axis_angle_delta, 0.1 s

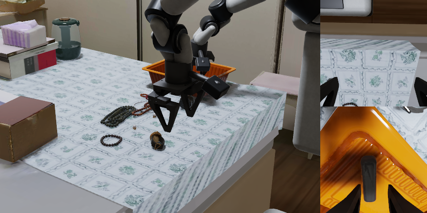R 505 -262 51, 9 -2 -100, 74 67 5, 31. L 213 271 176, -2 -1 -100, -4 100 -1, 89. Camera -327 1080 616, 54 -74 -39, -81 -59 0

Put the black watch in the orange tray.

right position: -0.3 1.1 3.4; rotation: 0.01 0.10 -1.00 7.1; gripper: 6.7
left position: 0.0 0.0 0.0; gripper: 8.9
